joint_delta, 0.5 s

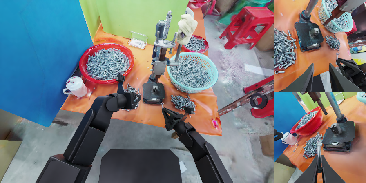R joints 16 6 2 -82 -31 33 4, 436 -110 107, 82 54 -19, 36 -75 -55, 6. L joints -3 -8 -19 102 42 2 -54, 470 27 175, 46 -66 -60, -32 -75 58, 29. Torso joints 40. Base. Camera 217 24 674, 50 0 -87, 0 -100 0

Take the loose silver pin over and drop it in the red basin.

R457486545579500576426494 L485535469444493471558501 B500500500
